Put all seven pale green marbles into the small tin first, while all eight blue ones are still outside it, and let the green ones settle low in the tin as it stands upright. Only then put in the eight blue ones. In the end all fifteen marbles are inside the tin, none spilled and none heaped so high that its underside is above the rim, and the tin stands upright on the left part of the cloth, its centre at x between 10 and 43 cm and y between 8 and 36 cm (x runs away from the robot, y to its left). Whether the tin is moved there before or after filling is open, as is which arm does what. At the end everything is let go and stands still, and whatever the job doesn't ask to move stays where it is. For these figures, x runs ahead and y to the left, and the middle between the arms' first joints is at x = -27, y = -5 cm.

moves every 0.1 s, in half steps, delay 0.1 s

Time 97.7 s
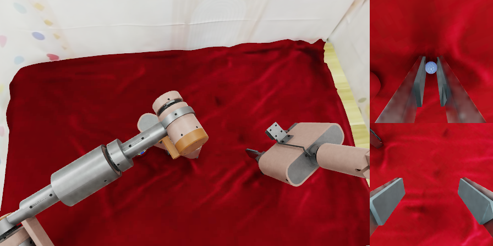C568 R551644299468587538576499565067e614629219 L498670299500600500594500466012e436607247

L500470500
L472458504500500500506
L445450509
L460468508
L486488503
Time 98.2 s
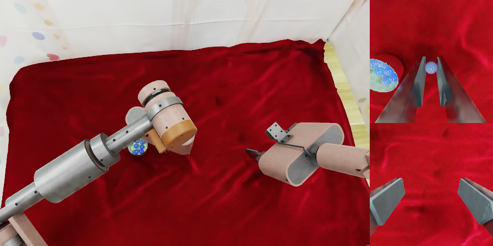C568 R551644299468587538576499565067e614629219 L492662300499600500594501467012e431607248

hold
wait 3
L462490506e472500500
L389468516e418500499
L367462517e404496499
L423478512e446496499
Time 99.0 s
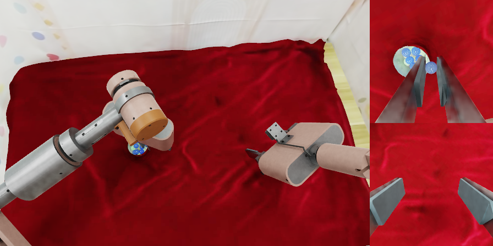C568 R551644299468587538576499565067e614629219 L478657301500600499594500466012e423607248

L480492505
L500498500
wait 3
L500512500
L502522500
L500516500
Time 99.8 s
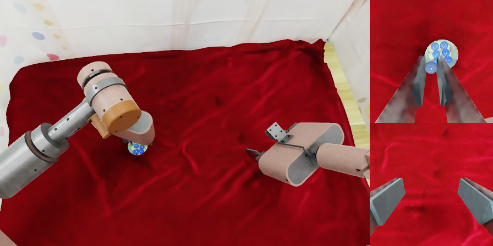C568 R551644299468587538576499565067e614629219 L472656302500600500594500467012e416606248

L500516500
L500518502
L500520500
L500514500498500500509
L498510498
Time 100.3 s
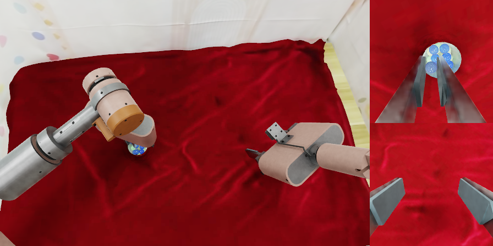C568 R551644299468587538576499565067e614629219 L472660302500600500594500467012e416607247

L498504500500500500514
L500500500500500502506
L505484476500500500504
L509470452
L506480466
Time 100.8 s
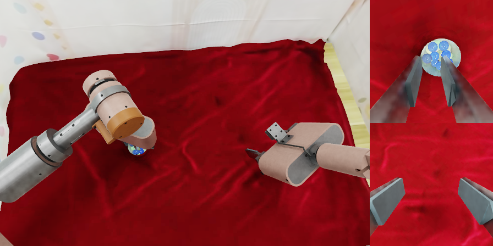C568 R551644299468587538576499565067e614629219 L473659300500600500594500467023e416608246

L503494488
L498500498
hold
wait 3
L498472496500500500535
L496444494500500500535
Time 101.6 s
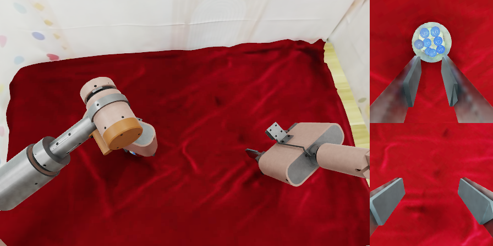C568 R551644299468587538576499565067e614629219 L473657296500600499594500466033e416609245

L497434490502500500517
L495434488
L493450484
L493462484
L497482490
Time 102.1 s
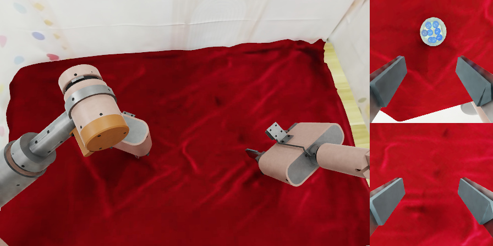C568 R551644299468587538576499565067e614629219 L472643293500600500594500467060e416607247

L500494498
hold
hold
hold
hold
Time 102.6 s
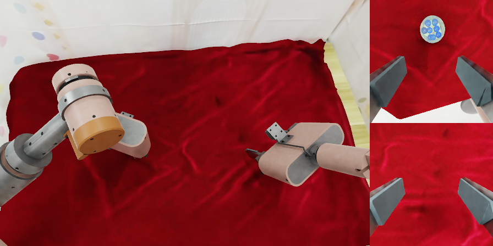C568 R551644299468587538576499565067e614629219 L472641292500600500594500466060e416607248

hold
hold
hold
hold
hold
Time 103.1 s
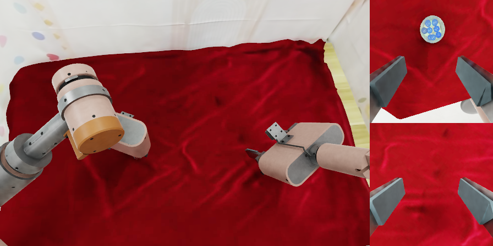C568 R551644299468587538576499565067e614629219 L472641292500600500594500466060e416607248

hold
hold
hold
hold
hold
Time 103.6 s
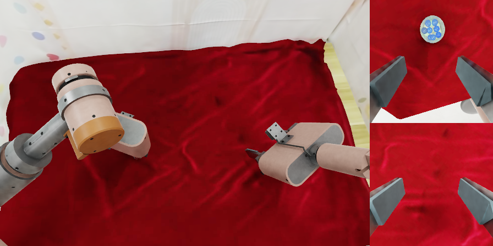C568 R551644299468587538576499565067e614629219 L472641292500600500594500466060e416607248

done
